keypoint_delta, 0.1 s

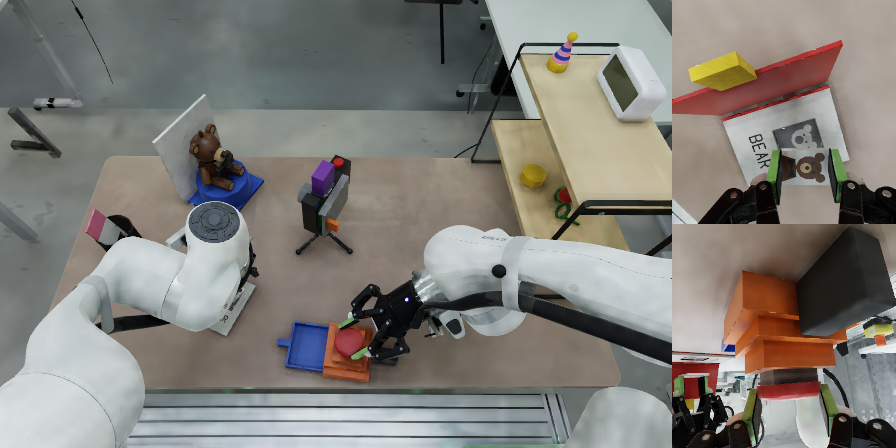R 40 790 238, -76 57 -31, 38 0 -93, 55. L -212 823 357, -16 98 13, 62 0 79, 44. Camera 879, 1 85 53, 100 -2 0

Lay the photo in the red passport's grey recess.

R500500500515500463485500537 L495506503469500467522499526
